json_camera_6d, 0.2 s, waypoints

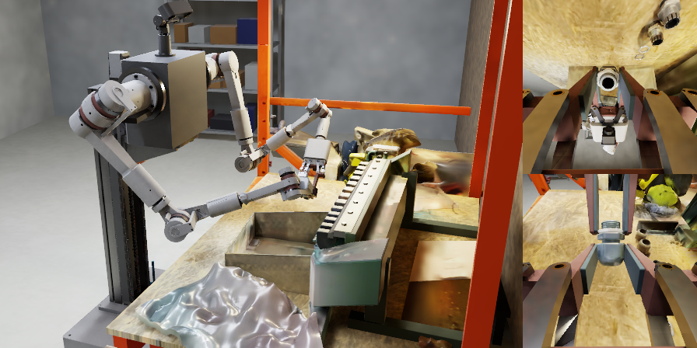R 159 74 2017, 26 25 93, 95 10 -30, 31. L 169 44 2040, -24 85 -46, 95 11 -30, 27. Camera 869, 0 -94 -34
{"right": {"position": [0.159, 0.074, 2.017], "rotation": [0.171, -0.963, 0.210, 0.949, 0.104, -0.298], "gripper": 0.031}, "left": {"position": [0.169, 0.044, 2.040], "rotation": [0.204, 0.512, 0.834, 0.948, 0.109, -0.299], "gripper": 0.027}}

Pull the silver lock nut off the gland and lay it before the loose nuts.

{"right": {"position": [0.159, 0.073, 2.017], "rotation": [0.170, -0.963, 0.210, 0.949, 0.103, -0.297], "gripper": 0.023}, "left": {"position": [0.169, 0.044, 2.040], "rotation": [0.205, 0.513, 0.834, 0.948, 0.109, -0.300], "gripper": 0.021}}
